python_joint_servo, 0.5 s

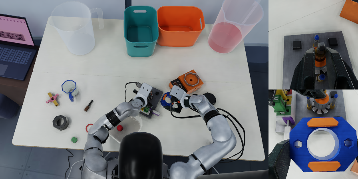R joints -101 -72 118 13 80 0 41, 339 -136 93, 29 65 -70, 92 -40 0, 72. L joints -60 16 -40 11 -63 47 32, 383 -45 67, 69 -42 -59, -50 -86 2, 13. Camera -16 21 990, 41 1 -91, 5 -100 1
right.servo_j([-1.756, -1.253, 2.058, 0.220, 1.388, 0.009, 0.723])
right.gripper.move(0.072)
left.servo_j([-1.045, 0.272, -0.693, 0.185, -1.098, 0.820, 0.567])
left.gripper.move(0.013)

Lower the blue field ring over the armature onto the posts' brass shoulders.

right.gripper.move(0.056)
left.servo_j([-1.043, 0.268, -0.694, 0.185, -1.097, 0.822, 0.575])
left.gripper.move(0.024)
